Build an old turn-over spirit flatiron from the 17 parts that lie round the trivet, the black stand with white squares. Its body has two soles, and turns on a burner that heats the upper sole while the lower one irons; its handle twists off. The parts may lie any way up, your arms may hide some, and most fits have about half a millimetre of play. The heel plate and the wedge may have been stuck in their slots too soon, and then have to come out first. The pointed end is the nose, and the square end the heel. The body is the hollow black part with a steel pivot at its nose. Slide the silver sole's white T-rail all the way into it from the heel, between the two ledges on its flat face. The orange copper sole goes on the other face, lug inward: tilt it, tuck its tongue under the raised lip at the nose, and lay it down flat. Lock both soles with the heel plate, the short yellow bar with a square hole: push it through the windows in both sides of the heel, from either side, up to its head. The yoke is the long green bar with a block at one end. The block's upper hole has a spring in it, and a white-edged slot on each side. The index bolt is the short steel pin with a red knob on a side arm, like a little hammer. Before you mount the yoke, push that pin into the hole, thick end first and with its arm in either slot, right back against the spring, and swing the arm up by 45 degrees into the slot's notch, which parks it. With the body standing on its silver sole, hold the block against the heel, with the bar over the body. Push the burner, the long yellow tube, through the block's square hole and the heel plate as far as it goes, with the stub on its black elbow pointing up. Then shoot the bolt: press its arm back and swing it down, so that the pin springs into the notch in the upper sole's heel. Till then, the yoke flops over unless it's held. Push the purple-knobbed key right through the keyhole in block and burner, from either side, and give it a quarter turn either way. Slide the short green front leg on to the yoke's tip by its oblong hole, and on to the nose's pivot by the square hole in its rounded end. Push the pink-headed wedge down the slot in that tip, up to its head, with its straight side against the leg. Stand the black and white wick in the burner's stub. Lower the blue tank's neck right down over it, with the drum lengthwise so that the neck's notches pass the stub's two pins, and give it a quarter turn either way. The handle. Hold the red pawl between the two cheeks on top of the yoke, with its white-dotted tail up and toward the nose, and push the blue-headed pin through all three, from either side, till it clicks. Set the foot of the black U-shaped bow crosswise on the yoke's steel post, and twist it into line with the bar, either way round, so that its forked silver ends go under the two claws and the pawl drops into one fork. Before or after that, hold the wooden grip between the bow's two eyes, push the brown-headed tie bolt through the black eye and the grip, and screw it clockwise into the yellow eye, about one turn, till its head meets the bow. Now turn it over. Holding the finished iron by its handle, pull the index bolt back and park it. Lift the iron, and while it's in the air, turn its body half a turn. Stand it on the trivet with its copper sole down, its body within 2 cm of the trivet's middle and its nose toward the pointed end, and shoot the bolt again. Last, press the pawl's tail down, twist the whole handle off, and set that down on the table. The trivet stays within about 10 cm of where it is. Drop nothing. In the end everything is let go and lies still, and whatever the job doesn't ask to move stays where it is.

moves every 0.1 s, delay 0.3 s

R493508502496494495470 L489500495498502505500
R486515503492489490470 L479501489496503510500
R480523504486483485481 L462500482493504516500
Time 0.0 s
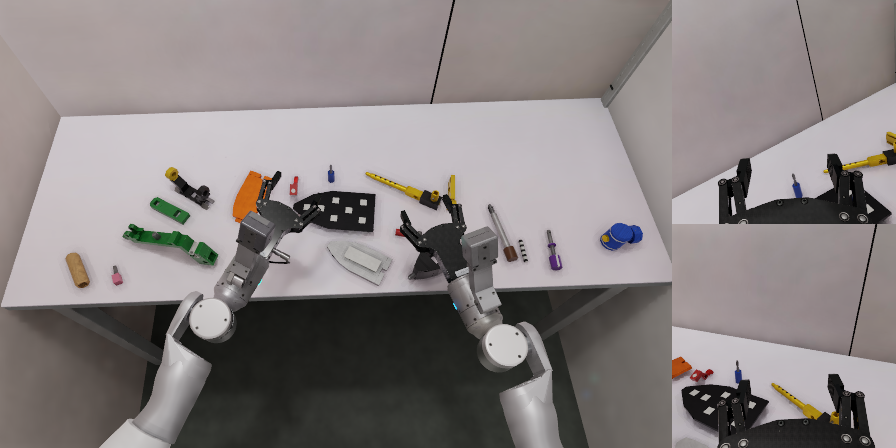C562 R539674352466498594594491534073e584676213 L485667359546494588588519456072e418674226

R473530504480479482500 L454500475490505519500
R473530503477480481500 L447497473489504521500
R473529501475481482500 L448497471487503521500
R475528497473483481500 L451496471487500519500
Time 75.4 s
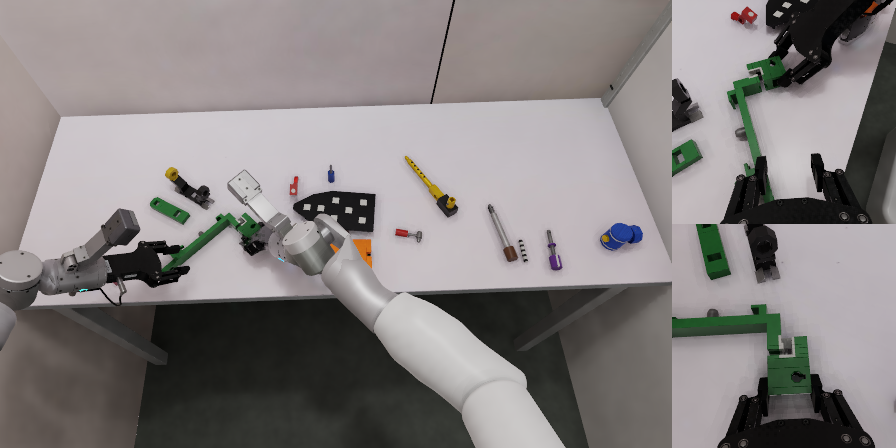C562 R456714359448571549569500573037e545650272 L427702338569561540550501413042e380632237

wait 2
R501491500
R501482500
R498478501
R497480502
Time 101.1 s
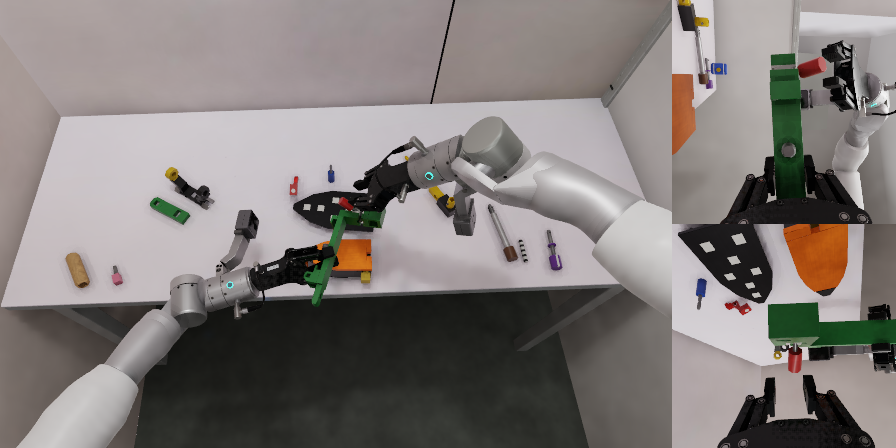C562 R507668352435574520471500404026e595601275 L501679330596483524480402509026e408661246

L499499502
L499499502
L498499502
L498499502
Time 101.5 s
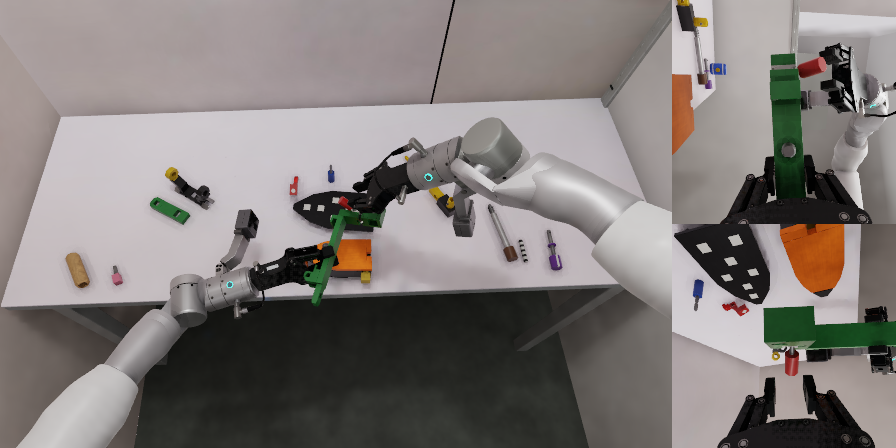C562 R507668352435574519472500404026e595601275 L501679330595482524480402509026e408661246

L498499502
L498499502
L499499502
L499499502
L499499502
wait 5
R513497506497507503514
R525494512493513505514
R543497521491519505509
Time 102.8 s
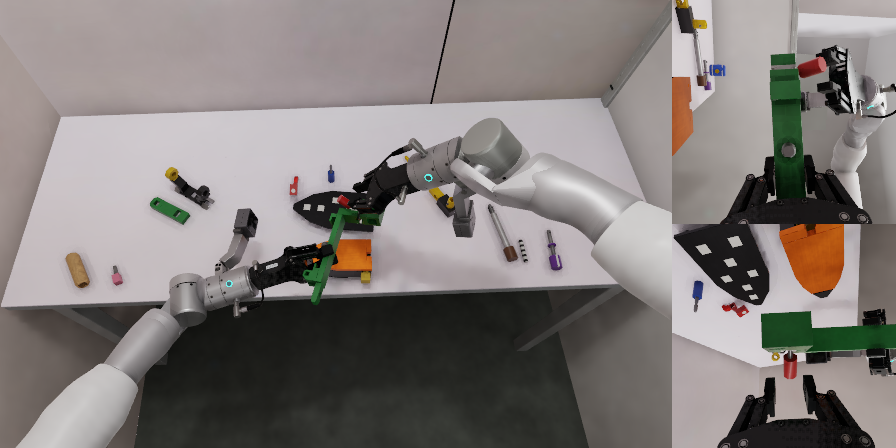C562 R507668352435574519472499404026e595601275 L500678330595482524480403509026e408661246

R553500527491523505500
R557517527493523499500
R554529524495520493500
R548539518496517490500
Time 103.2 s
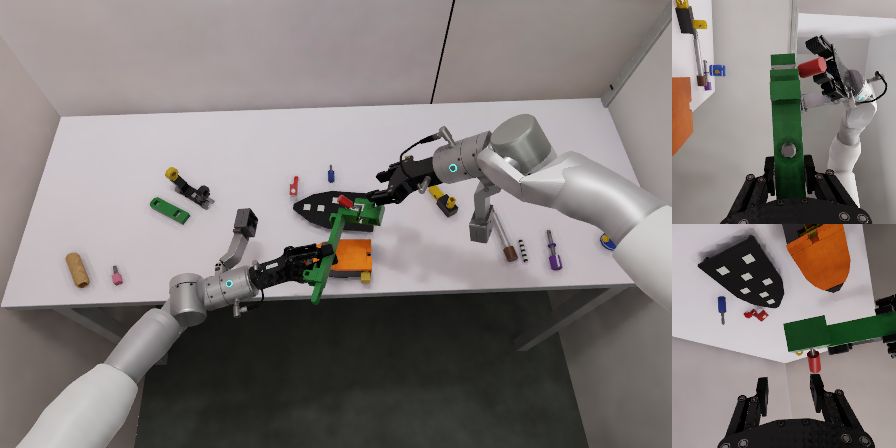C562 R519667357435572524453487413040e599603272 L500678330595482524480403509026e408661246

R547545516497515488500
R542549512497514488500
R539549511497513488500
R531543507497510491500
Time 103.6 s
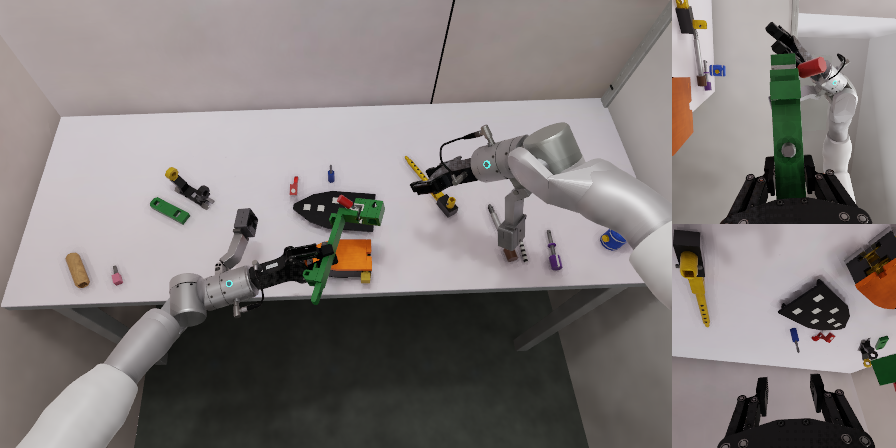C562 R541680367452580536429488431040e601606271 L500678330595482524480403509026e408661246

R525537505498509493500
R518527503499507495500
R512519501499505497500
R506509501
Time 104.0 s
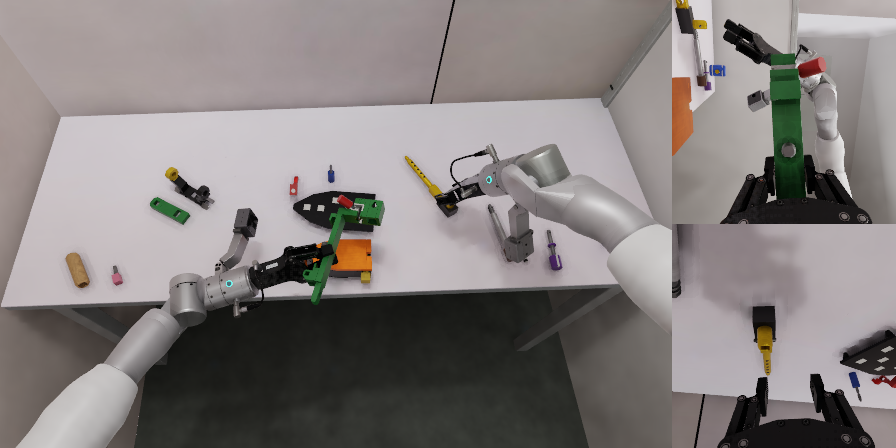C562 R555698371471587540417498444040e598612273 L500678330595482524480403509026e408661246

R501503500
hold
hold
hold
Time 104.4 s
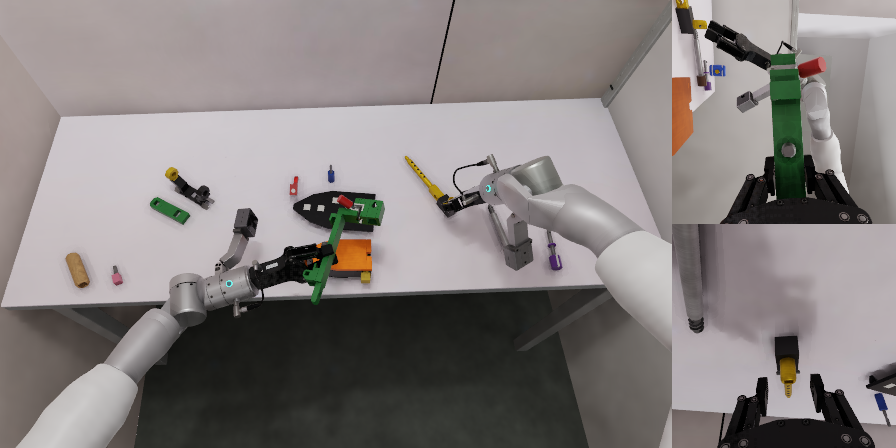C562 R560705372477589540414500449040e596616274 L500678330595482524480403509026e408661246

hold
R497507505
R495515508
R495520508
R497520508
R498517507
R499514505
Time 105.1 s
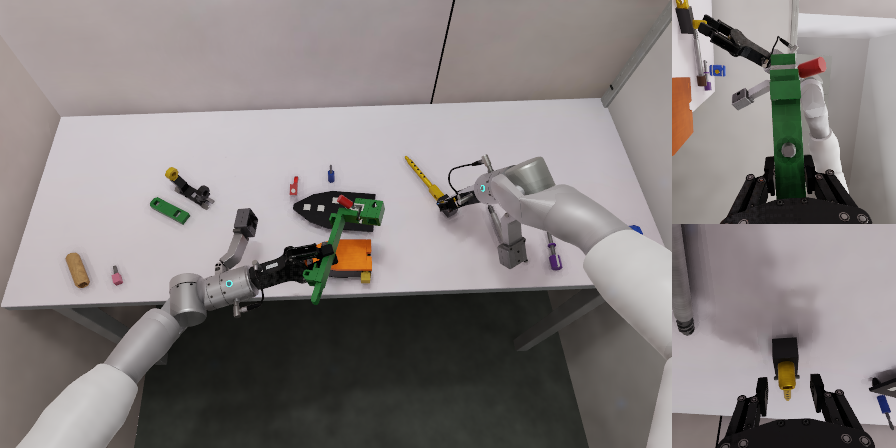C562 R558708374476588541414500449040e593618276 L500678330595482524480403509026e408661246

R501508502500500500460
R502503500500500500460
R502501500500500500474
R502500500500500500477
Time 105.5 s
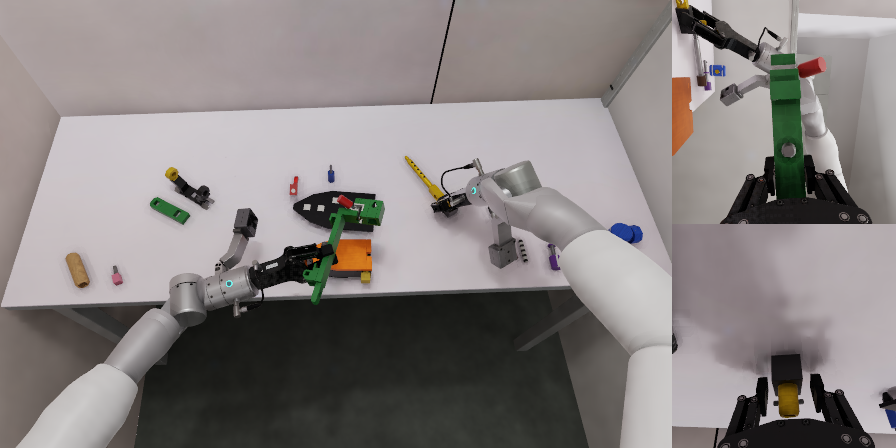C562 R556714377476588541414500449033e587622278 L500678330595482524480403509026e408661246

R502500500500500499477
R502500500500500499477
R502500500
R502500500
R502501500
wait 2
R501491500
R502482500
R500478502
R498481502
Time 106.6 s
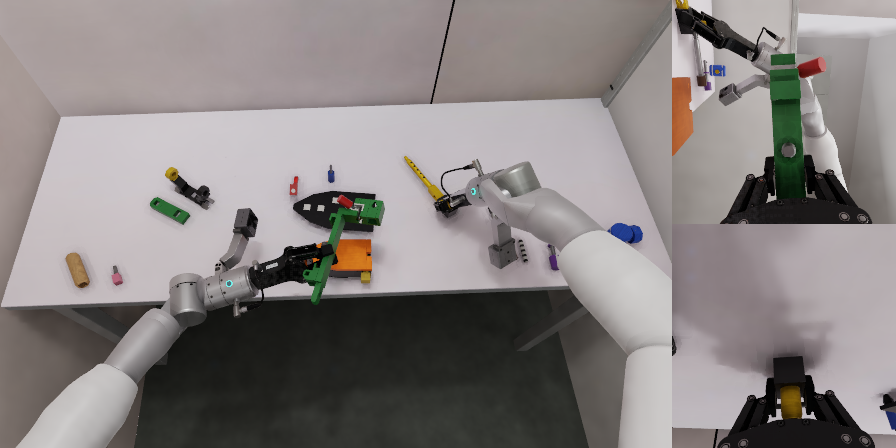C562 R557715376476588540414500449024e587622278 L500678330595482524480403509026e408661246

R498489501
R499495501
R499498501
R498498501
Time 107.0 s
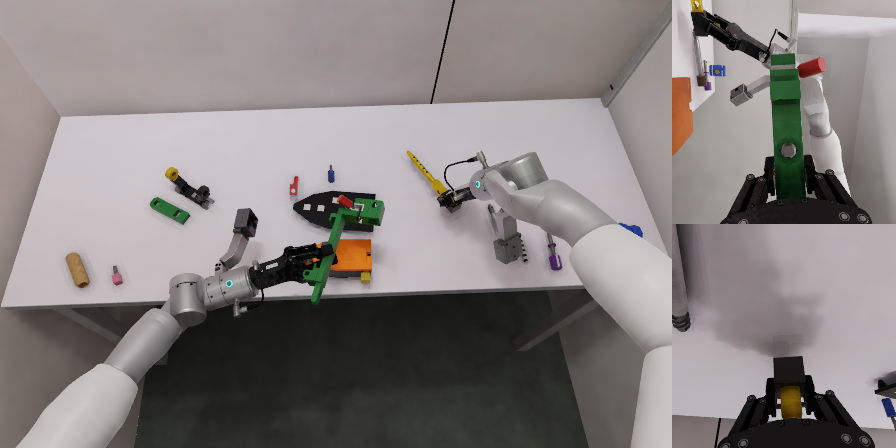C562 R557708376477589540414501449024e589619277 L500678330595482524480403509026e408661246

R498498501
R498498501
R498498501
R498498501
R499498501
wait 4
R504499492500494503490 L501502501506502506490
R508500483500487505490 L502505503512504512490
R519502471501479504490 L501504507519506519490
R520501463502472504490 L502506509525508524490
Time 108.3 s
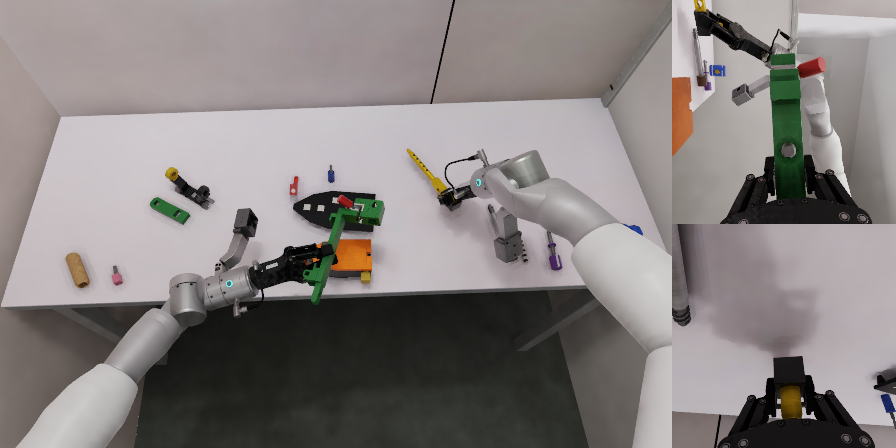C562 R556707376475588540415499447024e591618277 L501679330596484523482402507026e408660247

R522502459501469501490 L502503510528511524490
R521502458501468498490 L503504509527513524490
R517504461501469497490 L501505510527514524490
R515507464501471496490 L501504509528515523490
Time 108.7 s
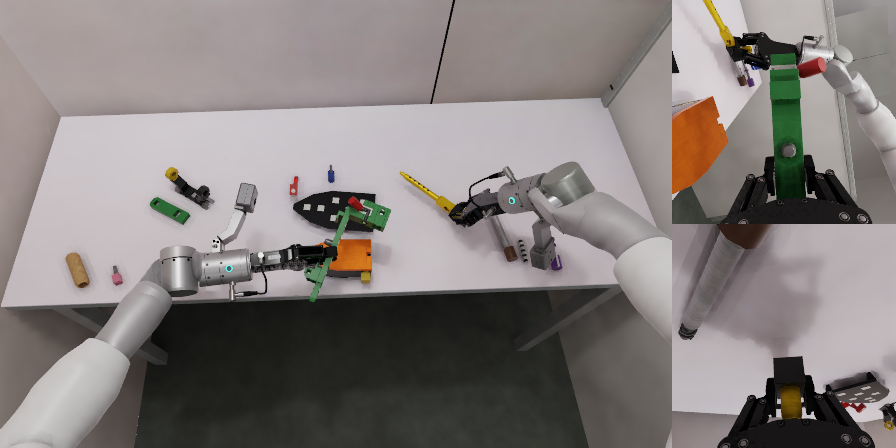C562 R561707363456585529439496421024e599616272 L501683332599508512510403477026e407654254

R509509470501476497490 L502504508527517522490
R505508475501481499490 L503505506526519523490
R503507481500487500490 L502504507525520523490
R502507486500491500490 L501504506525521522490
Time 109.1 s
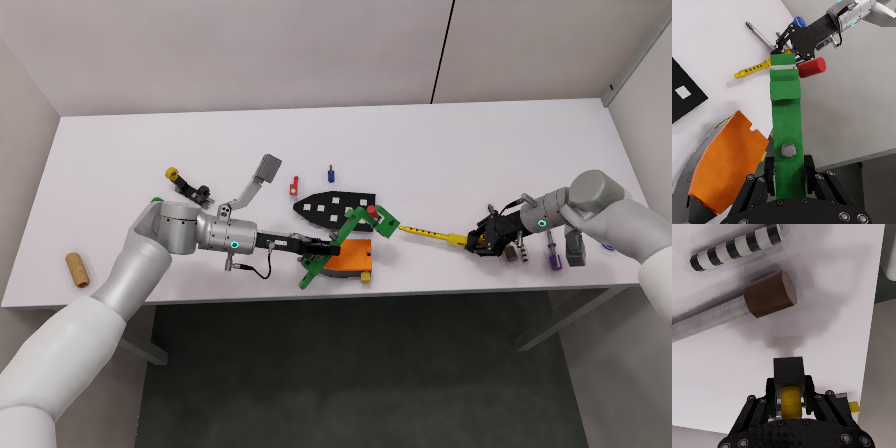C562 R566708347450586509480499402024e602614270 L501686336592539501531429437026e408643264

R502505493500495500490 L500504506523522522490
R502503497 L500504505522522522490
R502502499 L501502505518519518490
L501502503514517516490
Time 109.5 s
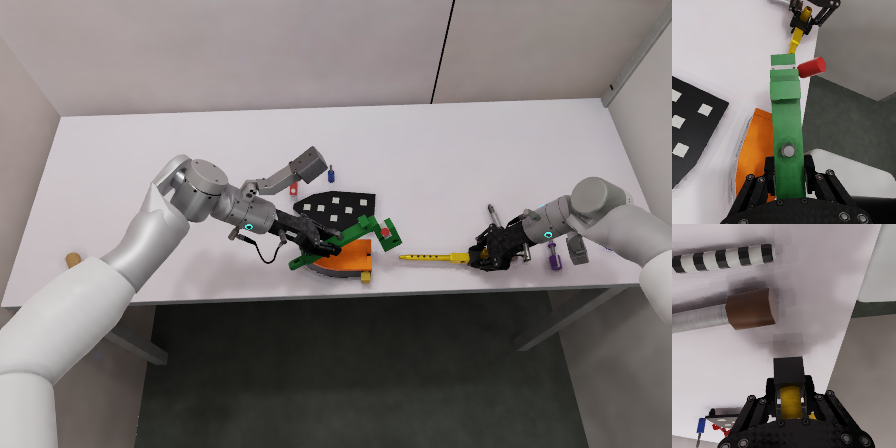C562 R567710340449586501499500400024e602615270 L501689338573568496525468409026e412631273

L500503502510512512490
L501501501507509508490
L499502500503505504490
hold
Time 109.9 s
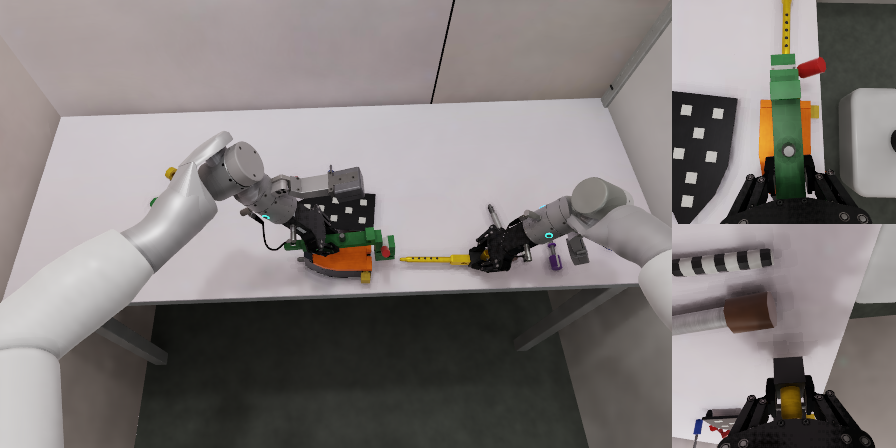C562 R567711340449586500499500400024e601615270 L501691340553585499505496400026e417622278

hold
hold
hold
hold
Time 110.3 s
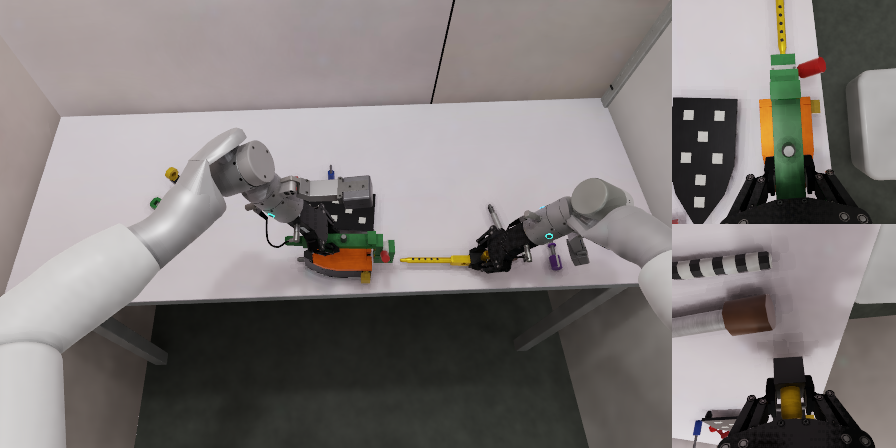C562 R567711340449586500499500400024e601615270 L501691340548587500499500400026e419621279

hold
R496500501 L501510500
R491500501 L501519499
R489500501 L498520498
R489499501 L495514498
R493499501 L496507500
R496499500 L498503500
hold
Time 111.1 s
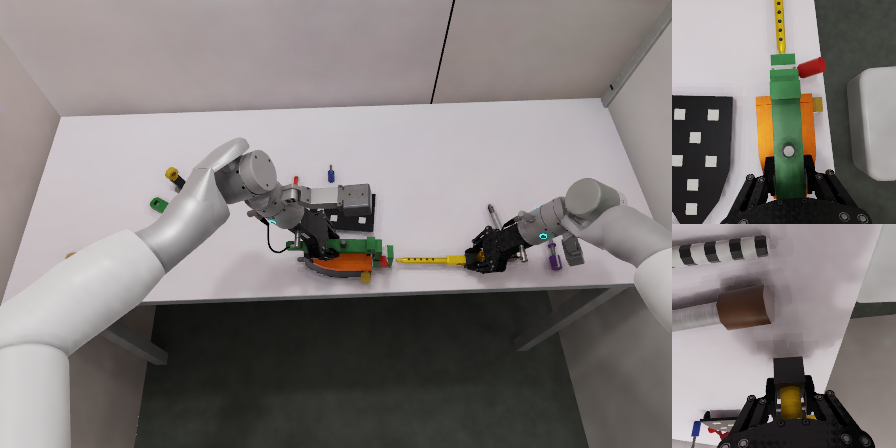C562 R565711340449586500499499400024e601615271 L501696340548587500498500400026e420623279

hold
hold
hold
hold
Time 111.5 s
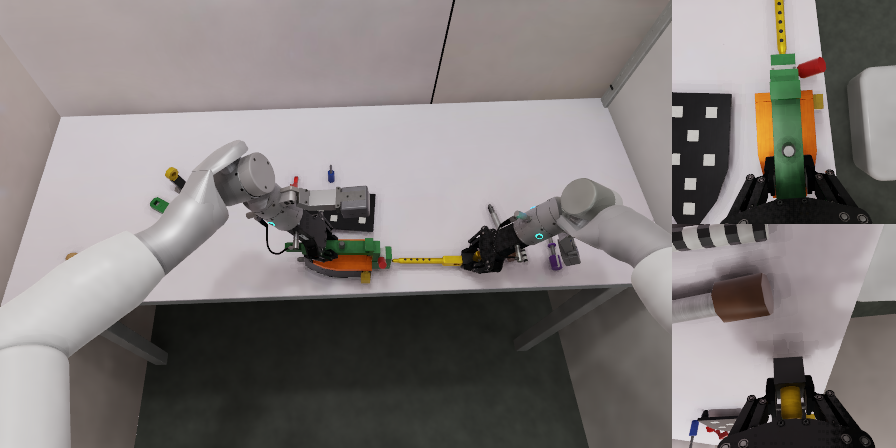C562 R563711340449586500499500400024e601615271 L500698340548588500498500400026e419623279

hold
R493500501 L499501500
R485500501
R479499500
R479499499
R481499500
R483499500
R490499500
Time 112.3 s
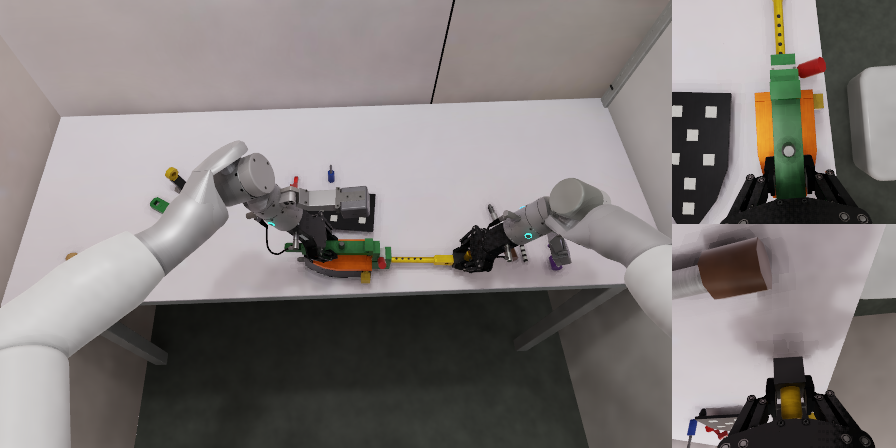C562 R558711340449586500499500400024e600614271 L500698340548588500498500400026e419623279

R495499500
R498499501
R498499501
R498499501
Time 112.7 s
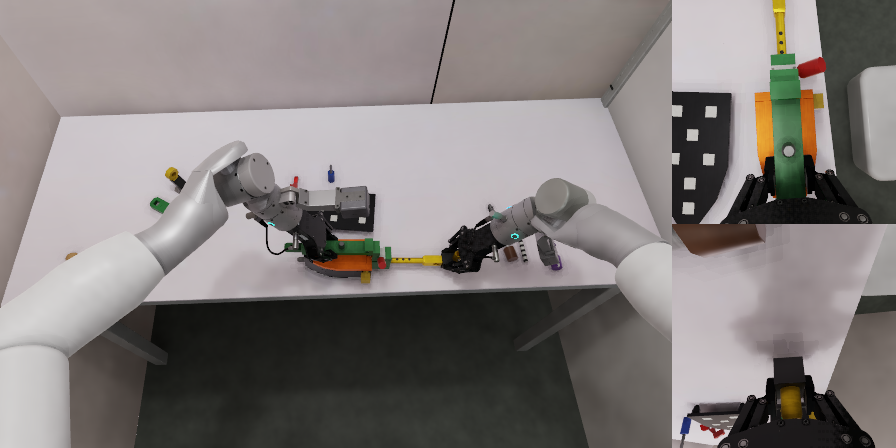C562 R553711340449586500499500400024e599614272 L500698340548588500498500400026e419623279

hold
hold
hold
hold
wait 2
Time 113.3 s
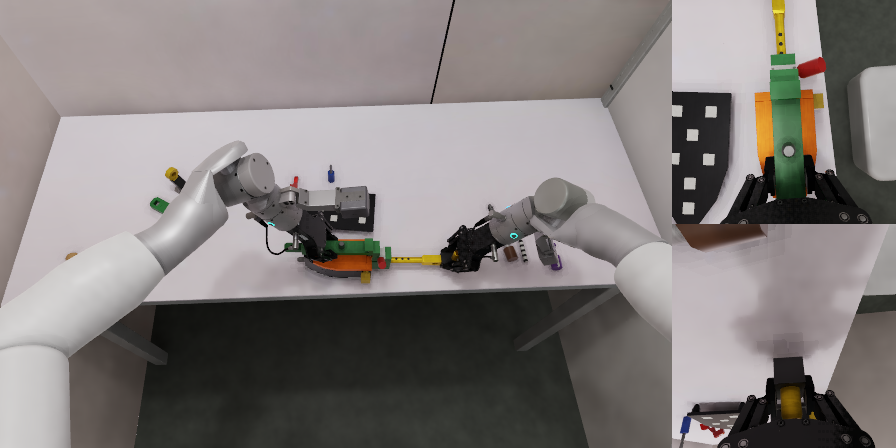C562 R553711340449586500499500400024e599614272 L500698340548587500498500400026e419623279

L499501500
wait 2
R493500500
R486500500
R480499499
R480499499
R480499499501500500490
R480500500
R482499500
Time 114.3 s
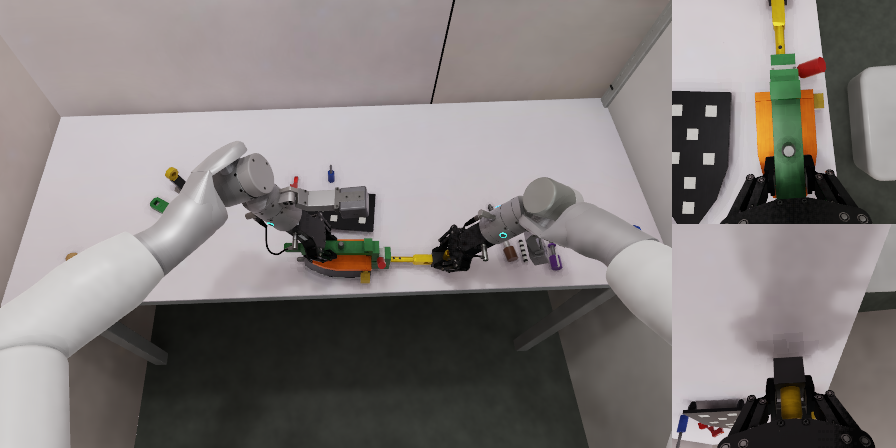C562 R548711340449586500499500400024e598613273 L500698340548587500498500400026e419623279

R484499499
R491500499
R496500499
hold
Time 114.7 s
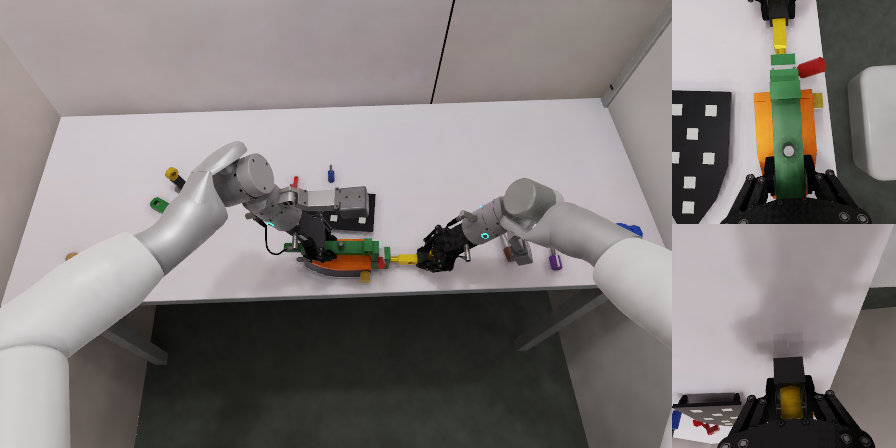C562 R541711341450586501499500400024e596613274 L500698340548588500498500400026e419623279

hold
L500500500500499500490
L500500501
L500499500
hold
